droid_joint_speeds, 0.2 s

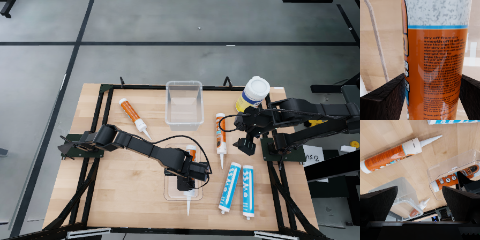R joints 2 65 68 -69 1 25, -4 -217 219, -1 41 -91, -92 35 17, 79. L joints -16 131 115 -59 -8 77, -124 -29 85, 4 -27 -96, 6 96 -27, 47. Camera -243 14 920, 40 1 -92, 2 -100 0

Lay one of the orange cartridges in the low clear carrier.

[0.00, 0.00, 0.00, 0.00, 0.00, 0.00, 0.00, 0.22, -0.07, -0.43, 0.48, 0.62, 0.10, 0.69]
